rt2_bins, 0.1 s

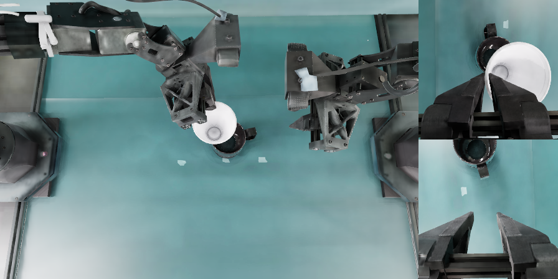R 43 -143 169, 3 41 -91, 100 -6 1, 25. L 69 5 168, -15 -51 -85, -98 -6 21, 2. Camera -139 4 690, 26 1 -97, 0 -100 -1

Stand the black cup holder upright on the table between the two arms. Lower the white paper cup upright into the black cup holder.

0 128 128 128 128 128 128 158 127 128 128 128 128 128 255
